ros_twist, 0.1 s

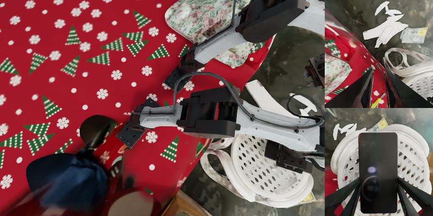R 460 78 504, 34 9 -94, 33 -94 3, 75. L 381 333 533, 10 13 -99, 82 -57 1, 27. Camera 142 -181 1110, -15 18 -97, 77 64 0

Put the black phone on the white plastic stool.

right_twist: {linear: {x: -0.001, y: 0.000, z: -0.059}, angular: {x: -0.01, y: -0.04, z: -0.02}}
right_gripper: {position: 0.055}
left_twist: {linear: {x: 0.005, y: 0.002, z: 0.003}, angular: {x: 0.01, y: -0.03, z: -0.01}}
left_gripper: {position: 0.026}
